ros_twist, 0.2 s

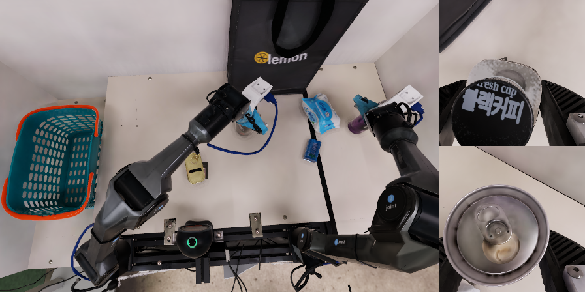R 362 -552 248, 35 -56 -75, -84 -55 2, 60. L 386 -141 250, 28 -30 -91, -74 -67 0, 67. Camera 112 -32 852, 29 -2 -96, -6 -100 0

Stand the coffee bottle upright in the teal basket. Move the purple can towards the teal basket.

right_twist: {linear: {x: 0.002, y: 0.000, z: 0.001}, angular: {x: -0.01, y: -0.01, z: 0.02}}
right_gripper: {position: 0.019}
left_twist: {linear: {x: 0.000, y: 0.000, z: 0.000}, angular: {x: -0.01, y: 0.01, z: 0.00}}
left_gripper: {position: 0.026}
